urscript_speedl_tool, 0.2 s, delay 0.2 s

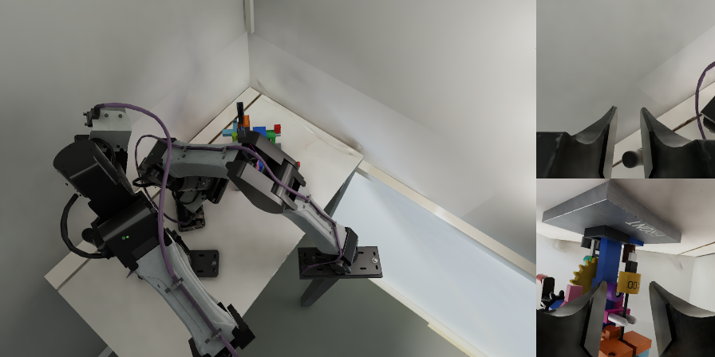R -93 749 433, 47 77 43, -78 13 62, 43. L -332 530 315, -54 30 78, 79 51 35, 23. Camera 837, 1 88 47, 100 -1 0

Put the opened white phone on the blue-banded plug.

speedl(in_tool([0.015, 0.001, -0.009, -0.06, 0.14, 0.25]), a=5) # right
rq_move(126) # right
speedl(in_tool([0.000, 0.000, 0.000, 0.00, 0.00, 0.00]), a=5) # left
rq_move(186) # left
